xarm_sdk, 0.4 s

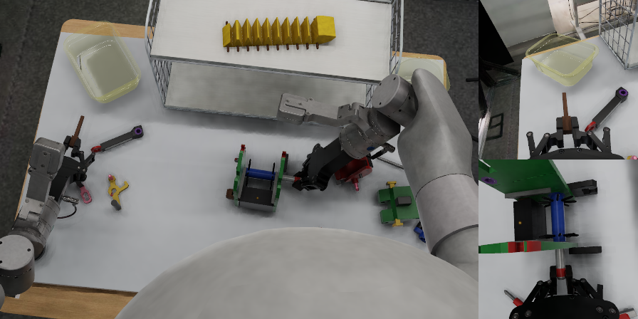R 400 -44 31, -28 51 -81, 94 -5 -35, 12. L 411 370 59, 91 -4 -41, -12 -98 -18, 11. Camera 96 34 1021, 32 4 -95, 11 -99 0
right.set_servo_cartesian([399.8, -44.5, 31.3, -156.7, -27.8, 75.6])
right.set_gripper_position(139)
left.set_servo_cartesian([410.9, 370.3, 59.2, -156.8, -63.6, -27.8])
left.set_gripper_position(131)

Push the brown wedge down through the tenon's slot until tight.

right.set_servo_cartesian([399.8, -44.4, 31.3, -156.8, -27.8, 75.7])
right.set_gripper_position(0)
left.set_servo_cartesian([408.3, 356.7, 66.5, -133.4, -61.3, -61.7])
left.set_gripper_position(0)
